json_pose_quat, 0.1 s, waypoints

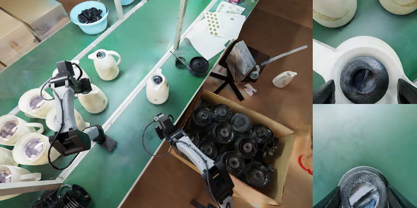R 249 125 22, 23 49 -84, 90 -43 0, 47. L 166 582 213, 31 33 -89, 74 -67 1, 66. Camera -5 2 959, 36 22 -90, 53 -85 0
{"right": {"position": [0.249, 0.125, 0.022], "rotation": [0.150, -0.811, -0.513, -0.238], "gripper": 0.047}, "left": {"position": [0.166, 0.582, 0.213], "rotation": [0.090, -0.887, -0.397, -0.217], "gripper": 0.066}}

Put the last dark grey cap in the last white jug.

{"right": {"position": [0.250, 0.127, 0.050], "rotation": [0.150, -0.812, -0.512, -0.236], "gripper": 0.002}, "left": {"position": [0.162, 0.568, 0.246], "rotation": [0.104, -0.883, -0.384, -0.247]}}
